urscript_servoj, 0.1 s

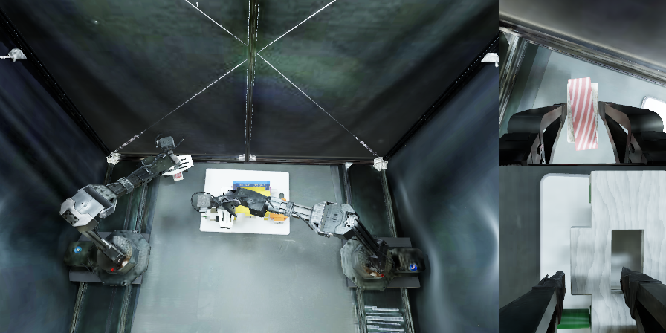R joints -19 36 -24 11 55 -23, 153 107 93, -3 40 -92, 100 2 -3, 33. L joints 55 6 26 22 46 -68, 343 293 78, 32 9 -94, 31 -95 2, 36. Camera -177 10 1254, 42 -2 -91, 2 -100 3
servoj([-0.3350, 0.6215, -0.4147, 0.1946, 0.9678, -0.3980]) # right
rq_move(122) # right
servoj([0.9596, 0.0999, 0.4606, 0.3770, 0.8023, -1.1808]) # left
rq_move(109) # left

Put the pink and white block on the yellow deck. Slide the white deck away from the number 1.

servoj([-0.3370, 0.5202, -0.3901, 0.1814, 1.0371, -0.3670]) # right
rq_move(127) # right
servoj([0.9617, 0.1010, 0.4560, 0.3777, 0.8003, -1.1838]) # left
rq_move(255) # left
